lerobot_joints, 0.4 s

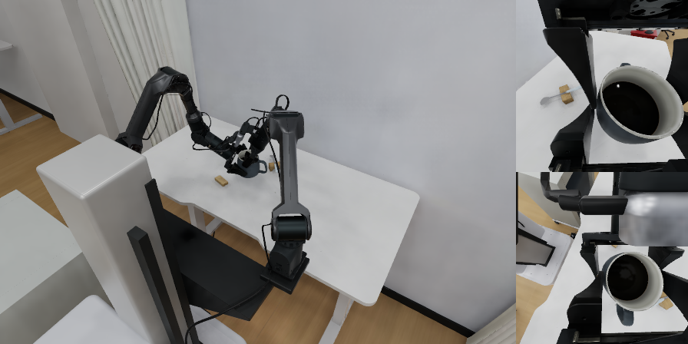R joints 32 139 -103 35 57 -94, 345 57 169, -18 45 -87, 94 34 -2, 86. L joints -12 131 -48 63 -50 -11, 341 61 131, 28 -79 -55, -94 -33 -1, 100. Camera -494 -531 943, 65 42 -64, 54 -84 0
{"right_j1.pos": 32.4, "right_j2.pos": 138.6, "right_j3.pos": -103.4, "right_j4.pos": 34.6, "right_j5.pos": 57.0, "right_j6.pos": -94.0, "right_grip.pos": 86, "left_j1.pos": -12.2, "left_j2.pos": 131.3, "left_j3.pos": -48.2, "left_j4.pos": 63.3, "left_j5.pos": -50.0, "left_j6.pos": -11.0, "left_grip.pos": 100}

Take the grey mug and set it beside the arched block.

{"right_j1.pos": 32.4, "right_j2.pos": 138.5, "right_j3.pos": -103.3, "right_j4.pos": 34.6, "right_j5.pos": 57.0, "right_j6.pos": -94.1, "right_grip.pos": 45, "left_j1.pos": -12.5, "left_j2.pos": 131.4, "left_j3.pos": -48.3, "left_j4.pos": 62.5, "left_j5.pos": -49.4, "left_j6.pos": -10.5, "left_grip.pos": 52}
